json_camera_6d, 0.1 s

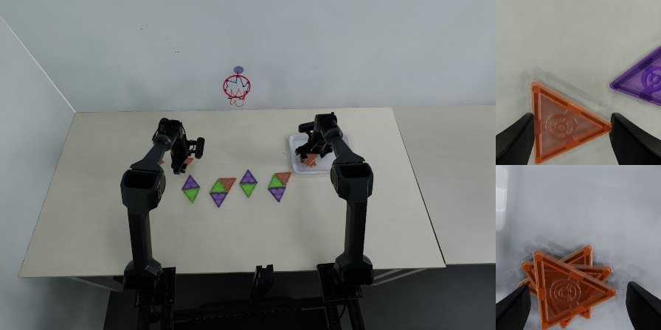R 259 -34 1168, -2 49 87, 96 -23 15, 76. L -250 -7 1131, -2 50 87, -5 87 -50, 59. Camera 1024, 2 -49 -87
{"right": {"position": [0.259, -0.034, 1.168], "rotation": [-0.270, -0.840, 0.470, 0.963, -0.225, 0.150], "gripper": 0.076}, "left": {"position": [-0.250, -0.007, 1.131], "rotation": [0.999, 0.050, -0.008, -0.047, 0.866, -0.497], "gripper": 0.059}}

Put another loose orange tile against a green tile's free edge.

{"right": {"position": [0.259, -0.034, 1.168], "rotation": [-0.270, -0.840, 0.470, 0.963, -0.225, 0.150], "gripper": 0.077}, "left": {"position": [-0.195, 0.032, 1.107], "rotation": [1.000, 0.000, 0.012, 0.007, 0.837, -0.548], "gripper": 0.053}}
